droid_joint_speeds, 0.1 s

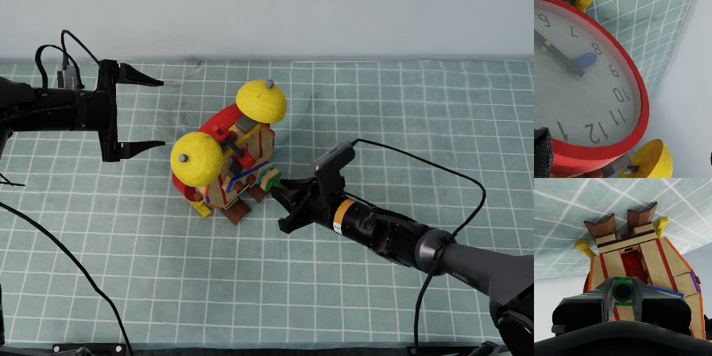R joints 33 94 -32 -34 -31 39, 296 -25 110, 51 70 -50, -67 69 28, 16. L joints 8 93 -70 -61 67 -46, 372 176 232, 33 -74 -59, 88 1 48, 84. Camera -7 -3 852, 40 0 -92, 1 -100 0

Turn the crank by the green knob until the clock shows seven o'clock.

[-0.01, -0.06, -0.02, -0.08, 0.06, 0.10, 0.89, 0.00, 0.00, 0.00, 0.00, 0.00, 0.00, 0.14]
